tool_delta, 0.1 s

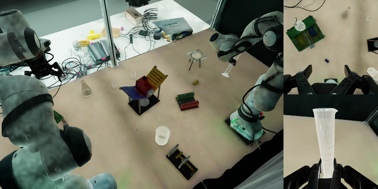R 727 991 1056, 69 72 6, 31 -23 -92, 31. L -444 656 557, 3 100 -5, 89 0 46, 88. Camera 1154, 0 80 60, 100 0 0

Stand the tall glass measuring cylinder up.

R506487504494520519469
